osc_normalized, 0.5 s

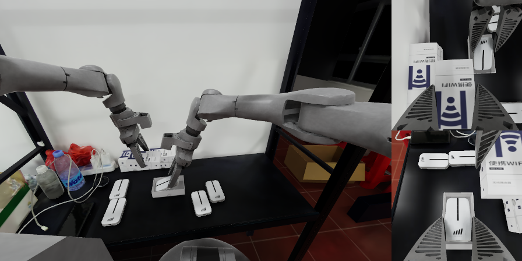R 259 161 61, -6 39 -92, 99 17 0, 61. L 328 289 119, 8 -22 -97, -99 -14 -5, 93. Base. Camera -241 27 557, 89 4 -46, 5 -100 -1

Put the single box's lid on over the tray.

[0.002, -0.003, -0.008, 0.001, -0.004, 0.001, -0.27, 0.004, 0.005, 0.007, 0.002, -0.005, 0.001, -0.48, 0.000, 0.000, 0.000]
